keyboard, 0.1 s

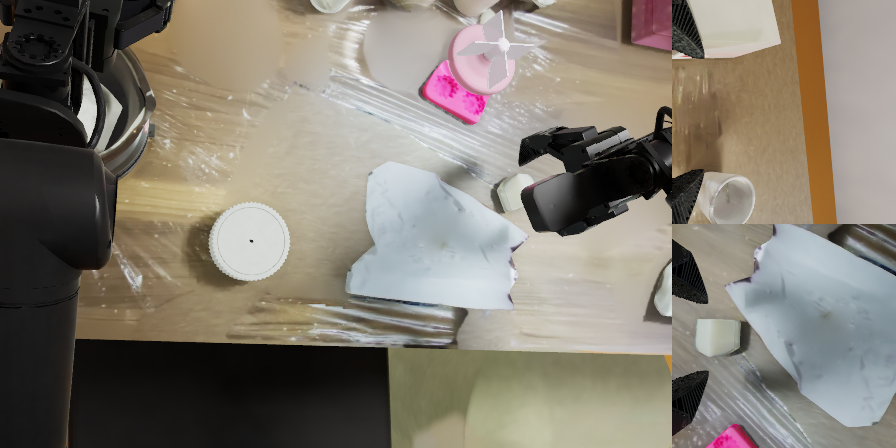R 483 798 123, 0 100 0, -40 0 91, 63. L -31 684 322, 12 59 80, 99 -1 -14, 95. Camera 851, 28 96 9, 96 -28 0

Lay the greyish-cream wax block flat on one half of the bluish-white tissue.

R> f2 w1
